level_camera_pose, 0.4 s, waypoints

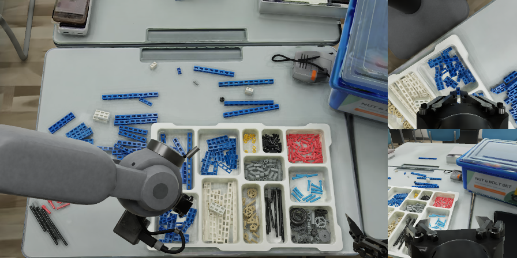R 318 859 193, -23 56 79, 96 2 26, 88. L -37 952 234, 9 98 15, -85 0 53, 5. Camera 997, 0 93 38, 100 0 0
R579715298477556579596502526088 L491738309509598515415500553005

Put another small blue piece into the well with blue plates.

L490743308509598515415500553000
